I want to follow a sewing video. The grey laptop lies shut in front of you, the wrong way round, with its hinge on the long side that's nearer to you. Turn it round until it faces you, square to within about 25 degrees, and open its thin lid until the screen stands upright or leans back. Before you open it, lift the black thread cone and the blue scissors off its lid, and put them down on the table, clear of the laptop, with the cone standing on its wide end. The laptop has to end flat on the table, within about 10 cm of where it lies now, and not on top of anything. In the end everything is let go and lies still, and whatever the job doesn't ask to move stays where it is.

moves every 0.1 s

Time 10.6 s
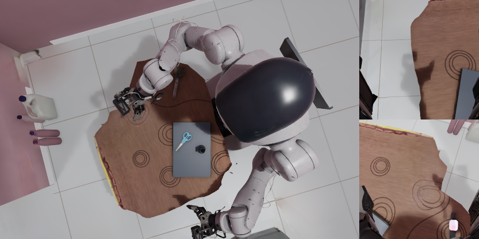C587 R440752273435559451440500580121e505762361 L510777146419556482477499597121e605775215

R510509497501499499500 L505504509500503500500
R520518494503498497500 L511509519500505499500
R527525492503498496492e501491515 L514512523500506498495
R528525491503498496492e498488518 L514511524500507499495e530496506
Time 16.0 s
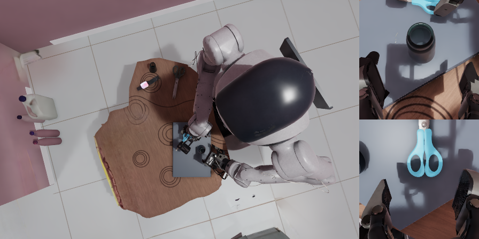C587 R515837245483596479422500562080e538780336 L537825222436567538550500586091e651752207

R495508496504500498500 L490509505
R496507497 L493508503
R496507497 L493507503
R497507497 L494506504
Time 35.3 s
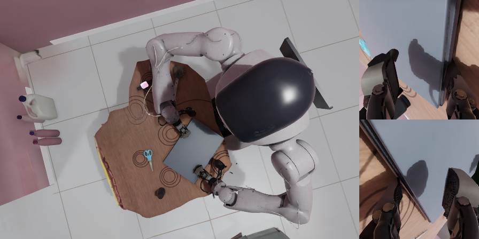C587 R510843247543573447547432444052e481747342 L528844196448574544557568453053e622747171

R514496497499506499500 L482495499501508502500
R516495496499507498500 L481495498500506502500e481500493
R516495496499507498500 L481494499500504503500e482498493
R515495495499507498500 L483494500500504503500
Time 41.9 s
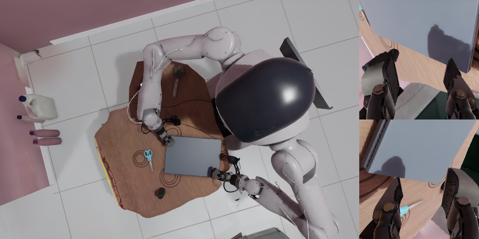C587 R486834234542571444547430446051e478743332 L551833192431571514569570483052e630721161

R475509495499493502500 L529513505502492498500
R478516495499493502500 L521522504502495499500
R489522497500496501500 L512529502
R499525498 L505530502
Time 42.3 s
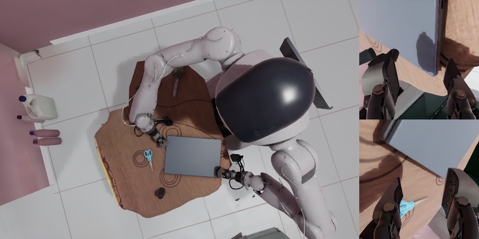C587 R479840233544571446552430450051e480746323 L558841193431571511571570489052e631725163

R509518499 L495519502e500518507
R513508499 L491508503e501511505
R513501498 L489501501
R512499499 L489500501
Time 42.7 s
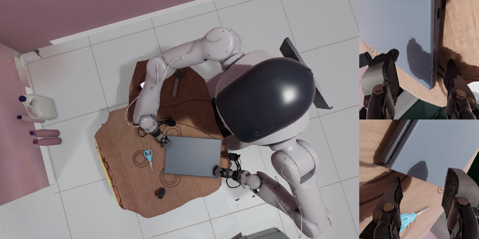C587 R483843232545572447552430450051e482748322 L555845194431572511571570489052e630730164

R509498499 L489497501
R507497497 L492496503
R503496498 L495495503
R503495498 L496494502
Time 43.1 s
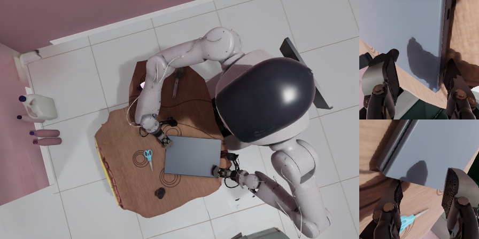C587 R485843232544572447552431449051e481748323 L553845194432572511572569489052e630730164

R504495500 L495494500500501501500
R506495502500498499500 L493495497500503501500
R508496505 L490495493500505501500
R510497508500497499500 L487495489500506502500
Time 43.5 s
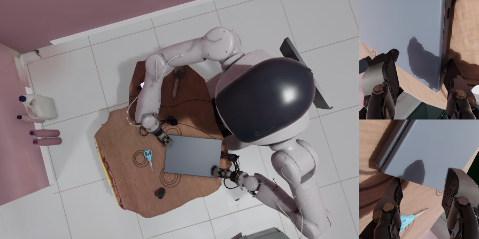C587 R485842234545572447552431450051e481747325 L553844194434573516572568486052e629729163

R512498510500497498500 L485495486499506502500
R513498510501497498500 L484495485499506502500
R515499510501496498500 L483495486499506503500
R516499510501496498500 L482495487499507503500
